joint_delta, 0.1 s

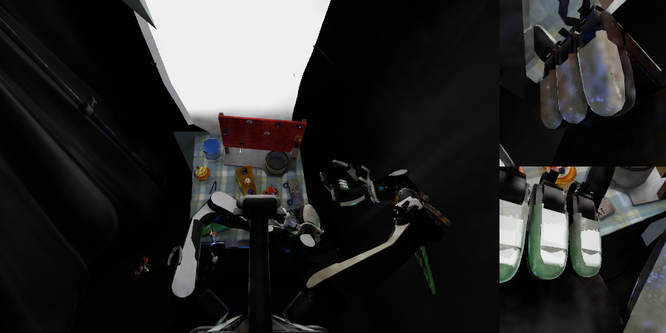R joints -73 -42 89 -68 90 -162, 411 -266 224, 86 50 -12, 47 -66 59, 43, tips 49 112 70, 59 51 82, 27 85 -5, 45 78 -12, 57 81 -32. L joints 19 -131 59 72 86 8, 246 -146 45, -18 12 -98, 80 -56 -22, 47, tips 36 -109 74, 40 -39 82, 18 -76 6, 34 -76 -8, 48 -75 -21. Camera -30 3 1076, 47 2 -88, 1 -100 -1

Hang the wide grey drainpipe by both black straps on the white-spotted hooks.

R500500500500500500504t500500500i500500500 L428547457418471519453
